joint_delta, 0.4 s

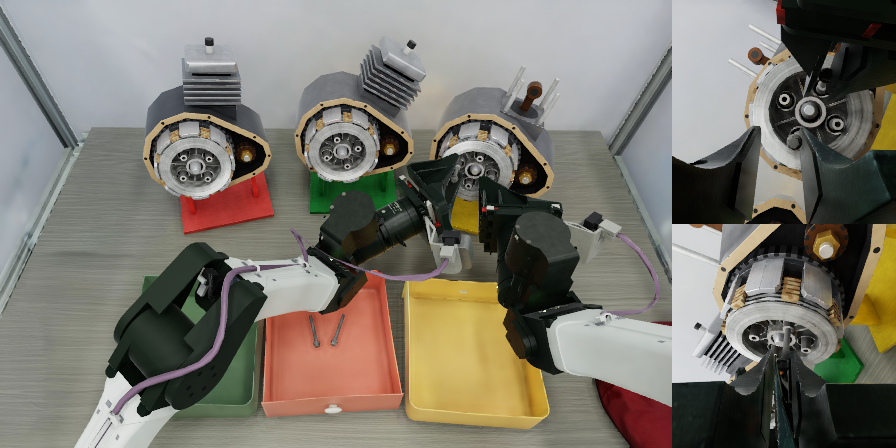R joints 15 96 40 48 27 83, 469 -223 179, 97 -20 -12, -15 -16 -98, 9. L joints -42 143 96 62 24 68, 489 -170 193, 40 -88 23, -17 -32 -93, 31. Camera 4 0 709, 60 1 -80, 2 -100 0

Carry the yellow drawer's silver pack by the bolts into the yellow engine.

R501474514440497358491 L505436368557503491501
